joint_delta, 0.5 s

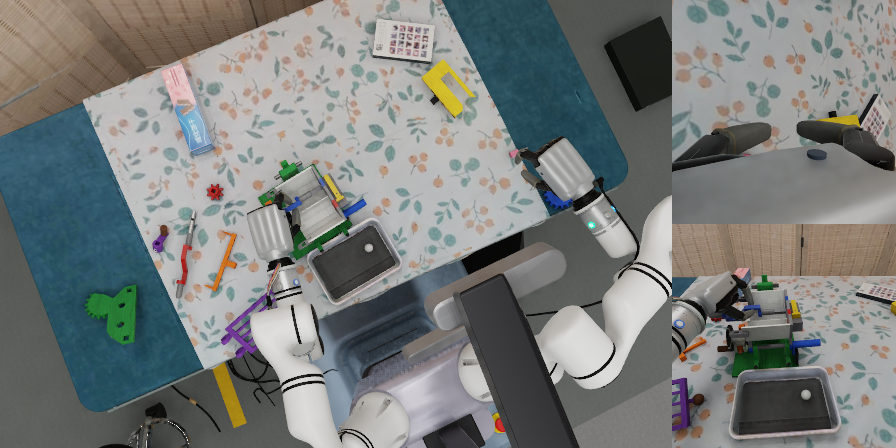R joints 21 -65 -25 -92 -82 107 1, 308 -375 202, 40 43 -81, 86 14 50, 19, tips -11 75 129, -9 119 135, -17 87 82, -34 86 77, -53 91 74. L joints -90 -116 32 -84 -3 105 -22, 454 80 122, 36 -62 -70, 92 9 39, 9, tips -5 78 131, -3 113 138, 7 85 85, 25 87 81, 44 93 78. Camera 255 77 1385, 10 -5 -99, -44 -90 0

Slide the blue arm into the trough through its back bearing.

R500500500500500500500507i500500500m500500500 L493499485508499490510491t500500500m500500500l500500500
